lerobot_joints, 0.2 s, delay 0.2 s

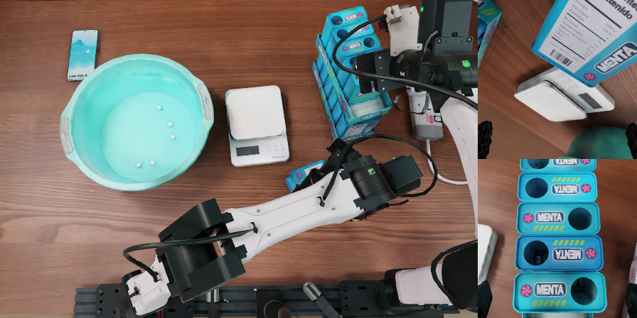R joints 3 91 86 -48 -8 -11, 418 -211 239, 57 16 -80, 27 -96 0, 88. L joints -68 121 104 -71 -33 61, 242 -98 141, 51 17 -85, -71 63 -30, 88. Camera 25 43 903, 30 1 -95, -1 -100 -2
{"right_j1.pos": 2.7, "right_j2.pos": 91.4, "right_j3.pos": 85.9, "right_j4.pos": -48.3, "right_j5.pos": -8.2, "right_j6.pos": -11.1, "right_grip.pos": 99, "left_j1.pos": -68.3, "left_j2.pos": 121.2, "left_j3.pos": 103.9, "left_j4.pos": -71.0, "left_j5.pos": -32.5, "left_j6.pos": 60.5, "left_grip.pos": 100}

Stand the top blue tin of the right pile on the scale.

{"right_j1.pos": 2.7, "right_j2.pos": 91.4, "right_j3.pos": 85.9, "right_j4.pos": -48.3, "right_j5.pos": -8.2, "right_j6.pos": -11.1, "right_grip.pos": 100, "left_j1.pos": -70.2, "left_j2.pos": 123.7, "left_j3.pos": 107.1, "left_j4.pos": -71.6, "left_j5.pos": -26.3, "left_j6.pos": 80.0, "left_grip.pos": 100}
